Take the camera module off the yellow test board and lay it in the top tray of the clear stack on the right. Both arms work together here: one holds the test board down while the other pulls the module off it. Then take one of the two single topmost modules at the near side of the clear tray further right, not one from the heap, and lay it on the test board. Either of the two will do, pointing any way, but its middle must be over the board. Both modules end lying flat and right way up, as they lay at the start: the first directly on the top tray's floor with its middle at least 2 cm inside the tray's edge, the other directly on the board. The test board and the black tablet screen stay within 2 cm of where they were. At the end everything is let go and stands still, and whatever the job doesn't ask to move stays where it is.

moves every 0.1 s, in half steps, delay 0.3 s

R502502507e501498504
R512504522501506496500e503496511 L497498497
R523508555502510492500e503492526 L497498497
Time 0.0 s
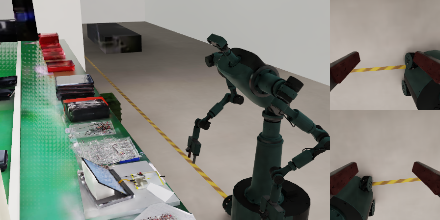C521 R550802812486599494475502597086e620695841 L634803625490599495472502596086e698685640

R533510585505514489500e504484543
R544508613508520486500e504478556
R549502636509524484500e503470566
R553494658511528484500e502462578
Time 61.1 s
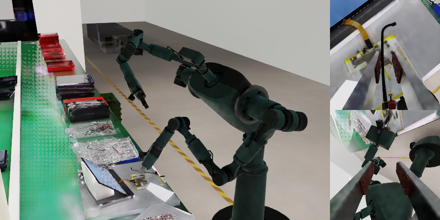C521 R479641644545563436520562576034e464577758 L474705603450586511522500598015e560687561

hold
hold
L500502500500500500519
L500502500500500500519
L500500500500500500507
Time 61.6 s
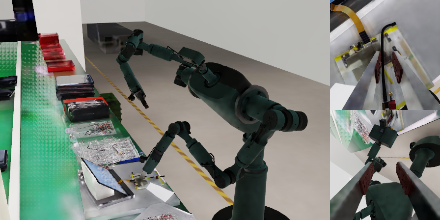C521 R479641644545563436520562576034e464577758 L475711603450586511522500598015e562689560

hold
hold
hold
L503490499
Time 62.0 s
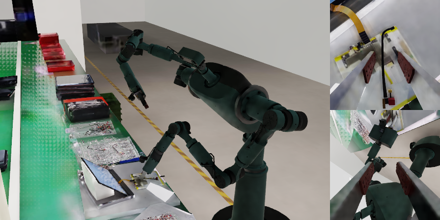C521 R479641644545563436520562576034e464577758 L475711603450586511522500598034e562689560

L505478498
L505474498e510500538
L505474498e516500550
L506476501
L504474500
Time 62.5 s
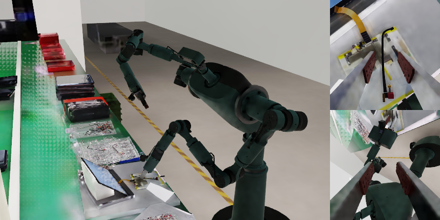C521 R479641644545563436520562576034e464577758 L476708602450586511522501598034e562688562

L505476498e505494531
L512482494e515500534
L520486494
L522486491
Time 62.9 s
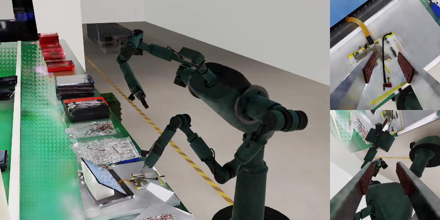C521 R479641644545563436520562576034e464577758 L477703602451586511522500598034e563688567

L520486490
L522488491e516504521
L522488491e518504527
L521488493
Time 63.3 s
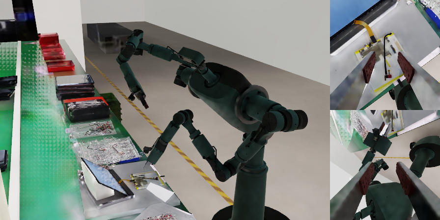C521 R479641644545563436520562576034e464577758 L480698601450586511522500598034e565687572

L520488492
L511494496
Le506500510
Le505500509
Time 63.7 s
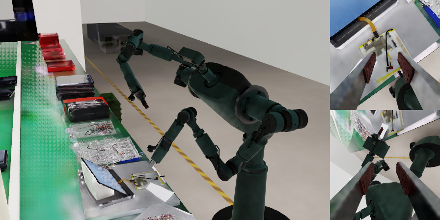C521 R479641644545563436520562576034e464577758 L484696599450586511522500598034e567688575

hold
hold
hold
hold
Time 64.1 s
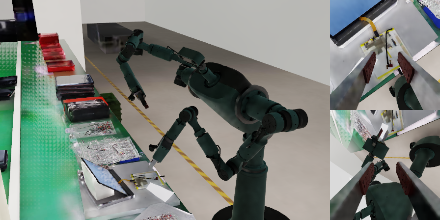C521 R479641644545563436520562576034e464577758 L486694598450586511522500598034e568688576

hold
hold
hold
hold
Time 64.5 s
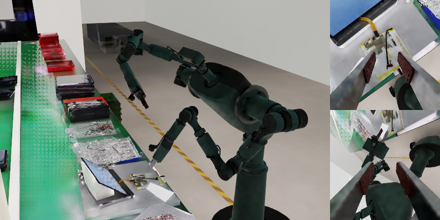C521 R479641644545563436520562576034e464577758 L486694598450586511522500598034e568688576

hold
hold
hold
hold
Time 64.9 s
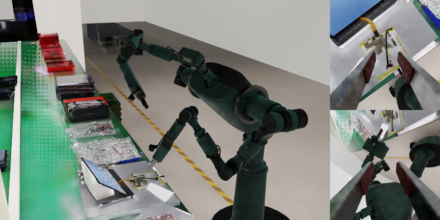C521 R479641644545563436520562576034e464577758 L486694598450586511522500598034e568688576

hold
hold
hold
hold
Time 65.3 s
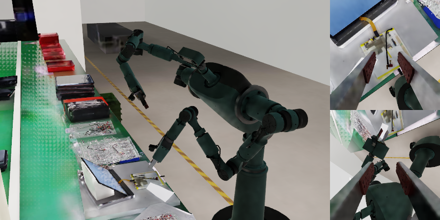C521 R479641644545563436520562576034e464577758 L486694598450586511522500598034e568688576

done
